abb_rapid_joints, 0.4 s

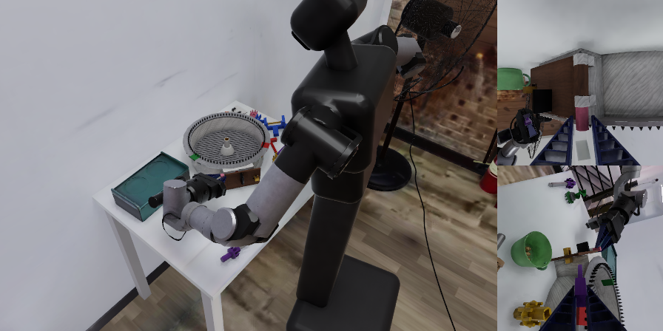R joints 32 -63 16 -116 35 -41 -108, 175 -154 142, 32 89 -32, 42 18 89, 12. L joints -27 39 -26 -71 111 70 9, 340 67 89, -2 -88 -48, 100 -3 1, 22. Camera -151 858 1044, 31 -65 -70, -90 -44 1
T_ROB_R: MoveAbsJ [31.9,-63.1,16.1,-115.7,35.2,-41.2,-107.8], vmax, fine, tool0;
T_ROB_R: g_MoveTo 11.8;
T_ROB_L: MoveAbsJ [-26.6,39.1,-25.9,-71.3,111.2,70.4,9.0], vmax, fine, tool0;
T_ROB_L: g_MoveTo 22.4;

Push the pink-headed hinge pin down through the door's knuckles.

T_ROB_R: MoveAbsJ [37.7,-48.2,16.7,-114.0,31.0,-40.5,-116.4], vmax, fine, tool0;
T_ROB_R: g_MoveTo 0.0;
T_ROB_L: MoveAbsJ [-25.9,42.6,-23.8,-72.0,113.4,73.3,9.2], vmax, fine, tool0;
T_ROB_L: g_MoveTo 21.2;
